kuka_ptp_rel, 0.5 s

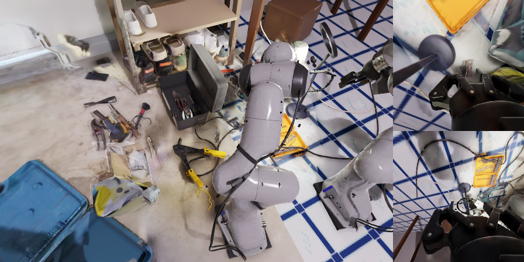R joints 25 -77 -29 -164 -36 109 20, 305 -292 358, 37 -2 -93, 6 100 0, 88. L joints -21 48 -20 -88 19 137 -11, 572 -215 46, 4 -7 -100, 61 79 -3, 51. Camera -261 474 1056, 57 -13 -81, -23 -97 0

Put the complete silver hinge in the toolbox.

R: GRIP(88.8)
L: PTP_REL {A1 0.43, A2 0.13, A3 -0.62, A4 0.13, A5 0.74, A6 -0.34, A7 -0.48}
L: GRIP(52.0)
